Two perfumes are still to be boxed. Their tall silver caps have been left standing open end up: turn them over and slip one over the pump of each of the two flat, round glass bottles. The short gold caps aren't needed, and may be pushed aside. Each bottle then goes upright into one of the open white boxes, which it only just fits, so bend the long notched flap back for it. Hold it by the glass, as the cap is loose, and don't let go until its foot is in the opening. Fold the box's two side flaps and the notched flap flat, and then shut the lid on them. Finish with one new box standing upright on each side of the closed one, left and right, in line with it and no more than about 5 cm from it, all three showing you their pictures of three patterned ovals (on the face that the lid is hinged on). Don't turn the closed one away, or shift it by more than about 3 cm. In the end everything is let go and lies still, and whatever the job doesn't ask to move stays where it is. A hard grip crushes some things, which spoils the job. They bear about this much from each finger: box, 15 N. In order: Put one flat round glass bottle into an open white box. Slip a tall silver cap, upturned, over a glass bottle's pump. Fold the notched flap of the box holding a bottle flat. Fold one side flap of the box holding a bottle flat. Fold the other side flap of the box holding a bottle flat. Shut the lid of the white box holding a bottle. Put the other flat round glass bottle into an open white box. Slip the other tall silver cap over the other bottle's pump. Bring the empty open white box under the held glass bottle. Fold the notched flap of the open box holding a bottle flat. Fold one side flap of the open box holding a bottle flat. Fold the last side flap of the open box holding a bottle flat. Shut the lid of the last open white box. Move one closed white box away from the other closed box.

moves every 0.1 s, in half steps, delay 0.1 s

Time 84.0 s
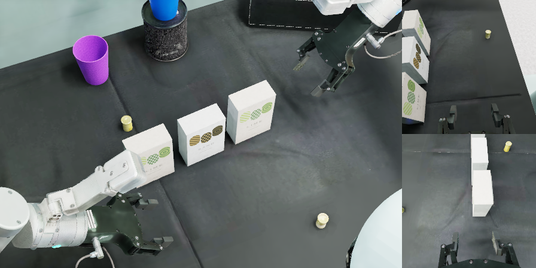C559 R542711407440574470455500589054e609639356 L483718344571564530539500408057e428650251

R504496502
hold
hold
hold
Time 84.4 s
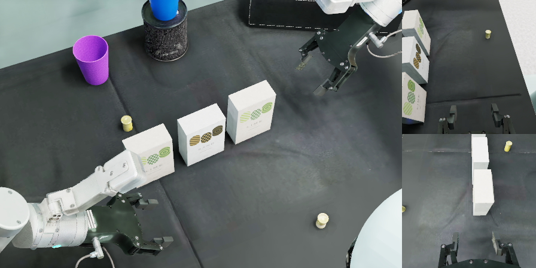C559 R543711407440574470454500589054e609639356 L483718344571564530539500408057e428650251

hold
hold
hold
hold
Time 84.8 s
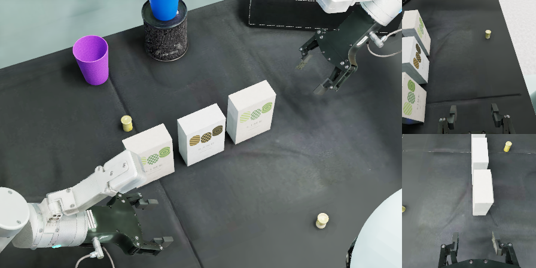C559 R543711407440574470454499589054e609639356 L483718344571564530539500408057e428650251

hold
hold
hold
hold
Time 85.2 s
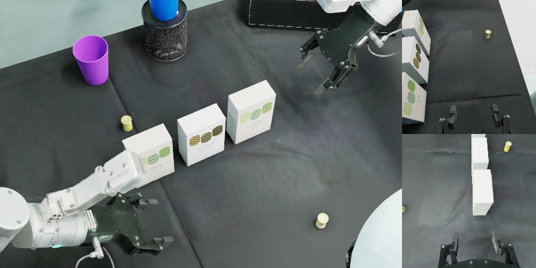C559 R543711407440574470454499589054e609639356 L483718344571564530539500408057e428650251

hold
hold
hold
hold
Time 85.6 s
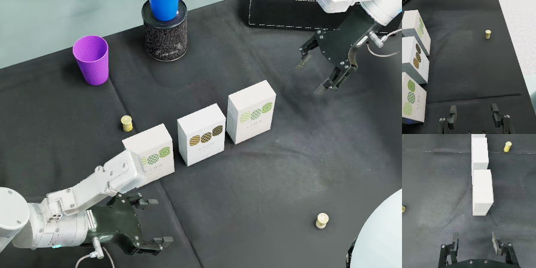C559 R543711407440574470454499589054e609639356 L483718344571564530539500408057e428650251

done
